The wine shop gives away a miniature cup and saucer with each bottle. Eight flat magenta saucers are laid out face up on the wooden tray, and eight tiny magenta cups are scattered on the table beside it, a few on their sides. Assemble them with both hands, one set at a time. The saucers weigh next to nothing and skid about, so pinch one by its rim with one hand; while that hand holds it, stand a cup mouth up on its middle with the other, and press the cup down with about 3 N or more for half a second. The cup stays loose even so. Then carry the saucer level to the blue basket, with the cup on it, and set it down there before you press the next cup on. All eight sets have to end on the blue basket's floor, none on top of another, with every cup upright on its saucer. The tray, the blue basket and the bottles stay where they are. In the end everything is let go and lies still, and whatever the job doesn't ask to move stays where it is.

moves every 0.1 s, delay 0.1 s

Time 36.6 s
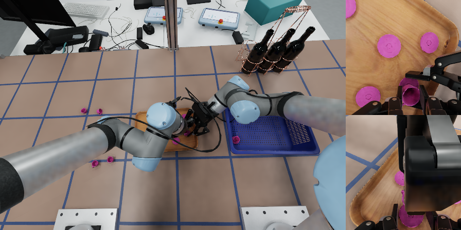C566 R511672299438568462448500585043 L511667300525596515581471550027

R500501499499500500482 L505510502
R500501500499500500482 L503508501
R500500500500500500482 L501506501
L500505500
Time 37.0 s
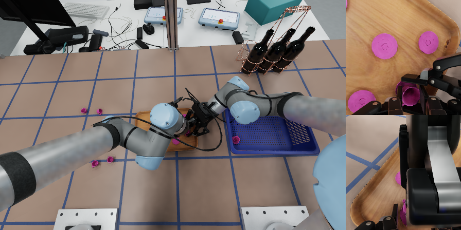C566 R511672299438568461448501585040 L513670301525596515581471550027

R500499501500500500489 L500504500
R500500501500500500491 L500504500
R500500501500500500491 L500503500
R500500501500500500491 L500503499
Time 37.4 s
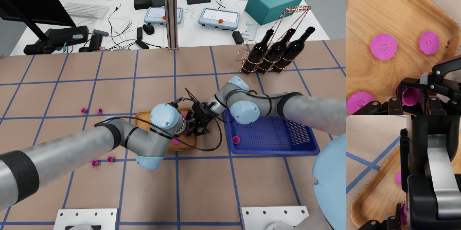C566 R511672299438568461448501585035 L513671301525596516581471550027

L500503499
L499502499
L499502498
L499502498
L499502498
L499502498
L499500498
L499497498
L499497498
L499497498
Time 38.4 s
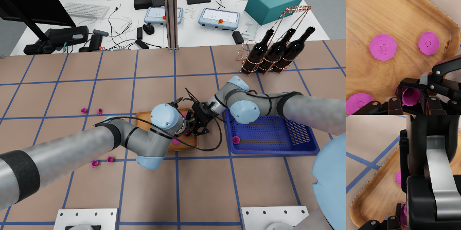C566 R511672299438568461448501585035 L513671301525596516581470550027

L500498499500500500514
L500498499500500500506
L499494499500500500506
L498491498500500500506
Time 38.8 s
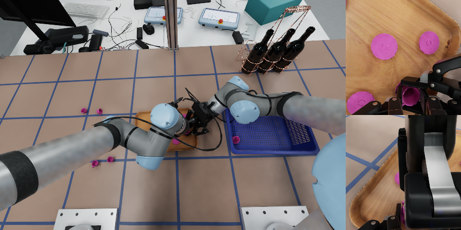C566 R511672299437568461448501585035 L513670301525596515581471550029

L498490498
L496490497
L495491497
L494492496
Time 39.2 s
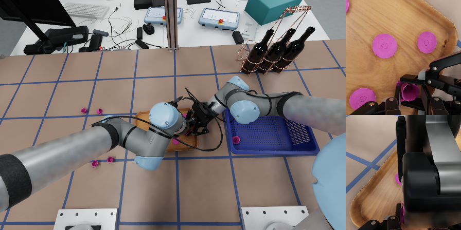C566 R511672299438568461448501585035 L512668301525596515581471550033

L493493496
R500499500 L493494496500500500505
R500498500 L494495497500500500505
R500497500 L494496497500500500505
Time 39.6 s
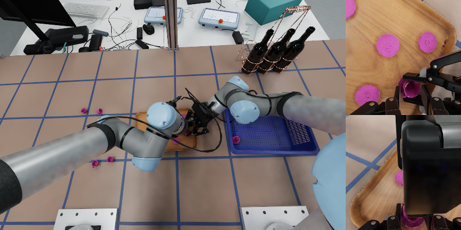C566 R511672299438568461448501585035 L511666300525596516581471550033

R500496500 L495496497500500500505
R500496500 L495496497
R500496500 L496497497
R500497500 L497497498
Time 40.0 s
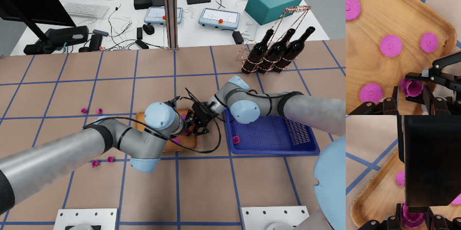C566 R511671299438568461448501585035 L510664299525596516581471550039

R500493500 L494495497
R500488500 L492492495
R500489500 L493493496
R500491501 L494495496
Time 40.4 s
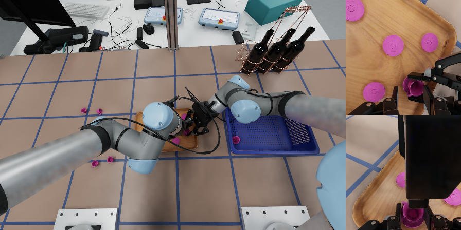C566 R511670299438568461448501585035 L509663299525596516581471550039

R500494501 L496498498
R500497501 L498500499
hold
hold
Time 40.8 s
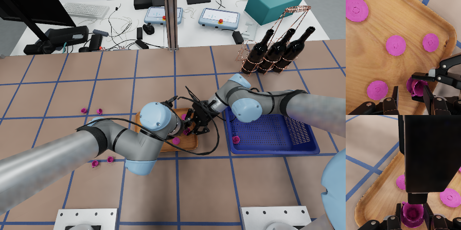C566 R511668299438568461448501585035 L508662298525596516581471550039

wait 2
L494501502
L479501510500497500500
L455501521499494500500
L427501532499491500500
L398501540499487501500
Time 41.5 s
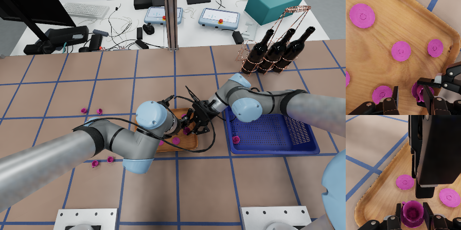C566 R511668299438568461448501585035 L503662300525596516580471552039

L371502541499484501500
L394502531500487501500
L379503526500485500500
L367503519500484500500
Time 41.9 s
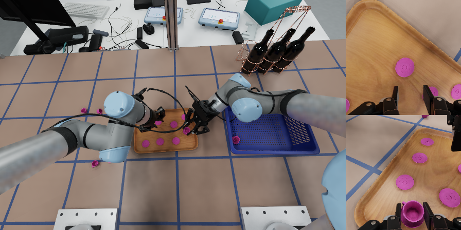C566 R511668299438568461448501585035 L477663309522596518574472561039

L393502513500487500500
L379502506500485500500
L372503496500484500500
L397503494500487500500
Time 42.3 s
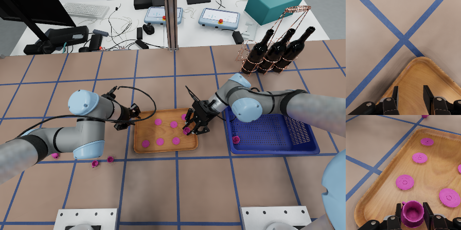C566 R511668299438568461448501585035 L448664313520596520566472569039

L390503486500485500500
L391504479501484500500
L390504473501484500500
L397504469501484500500
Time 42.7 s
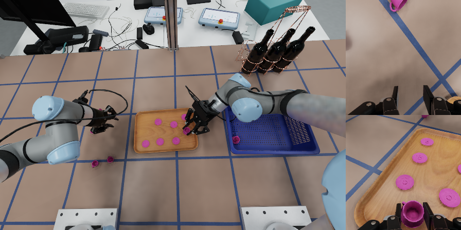C566 R511668299438568461448501585035 L421665310517596523557472577039

L413503470501487500500
L436502475501490500500
L459501483500493500500
L477501489500496500500
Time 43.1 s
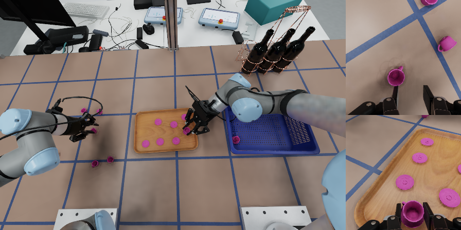C566 R511668299438568461448501585035 L399665303514596525548471583039

L489500495
L495500497
L498500499
hold
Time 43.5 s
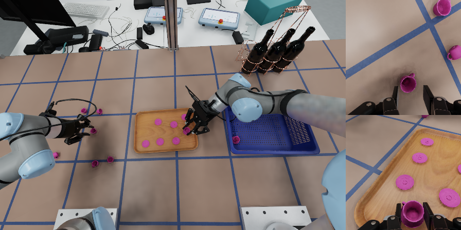C566 R511668299438568461448501585035 L395666302514596526546471584039

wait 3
R507494505500503500490
R526479517500512500490
R554459532500524500490
R584437544501537499490
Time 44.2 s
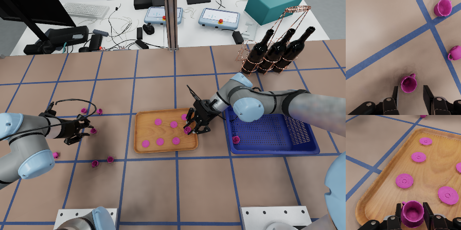C566 R512668300437568462449501586035 L395666301514596526546471584039

R610421549501548499490
R592434538500540499490
R601431532500543500490
R601434524500543501490
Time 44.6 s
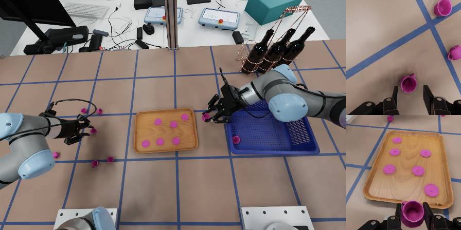C566 R535651312428568486482501598035 L395666301514596526546471584039

R598437517500542501490
R581449511501536501490
R556465506501525501490
R533479502501515501490
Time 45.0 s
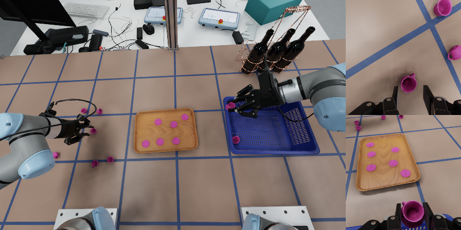C566 R558636317428568511515501599035 L395666301514596525546471584039

R517489501500508501490
R508494500500504500490
R504497500
R502498500
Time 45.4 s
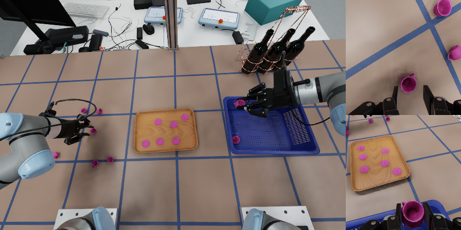C566 R564633317429568518524500597035 L395665301514596526546471584039

hold
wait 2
R500506501
R503521505
R507542508500502500490
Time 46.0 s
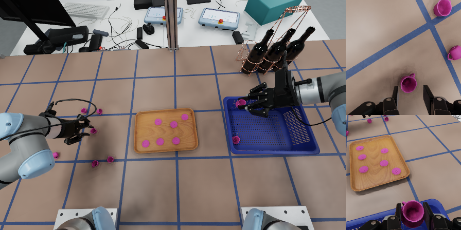C566 R564632317429568518525500597035 L395665301514596526546471584039

R511564510500503500490
R513581509500504501490
R512591506500505501490
R509591501500505501490
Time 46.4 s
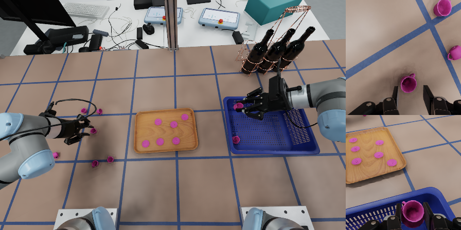C566 R567645319429568520527500596035 L395665301514596526546471584039

R506582497500504500490
R503564495500503500490
R501542495
R500525496
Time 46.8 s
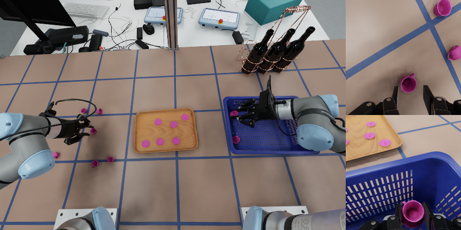C566 R569665319430568523531500595035 L395665301514596526546471584039

R500513498
R500507499
R500504499
R500502499
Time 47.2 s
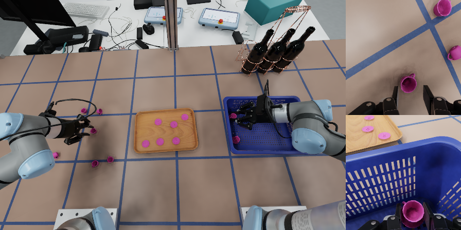C566 R569670319430568523531500595035 L395665301514596526546471584039

hold
hold
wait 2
R499502501 L501505501500493500500
R499505501 L502509501500485500500
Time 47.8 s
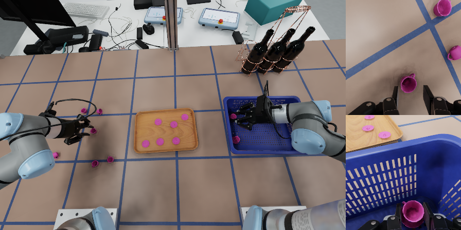C566 R569670318430568523531500595035 L395665301514596526546471584039

R499505501 L503515502500486500500
R499505501 L504519503500489500500
R500503500 L504522505500493500500
L503518504500497499500
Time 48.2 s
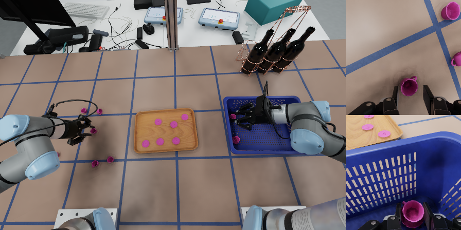C566 R569671319430568523531500595035 L395668302511596527537471588039

R500501500 L503514503
L502509502
R500501500500500500514 L502505501
R500500500500500500509 L501502500
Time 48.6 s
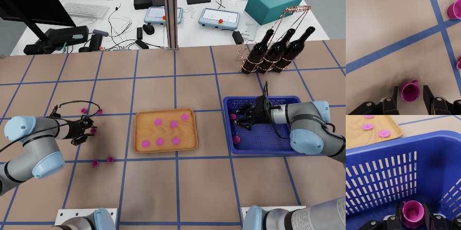C566 R569671319430568523531500595035 L395672303511596527535471589039

R500495500500500500509 L501501500500500500480
R500490500500500500509 L501501500500500500480
R500491500500500500508 L501501500500500500480
R501488500
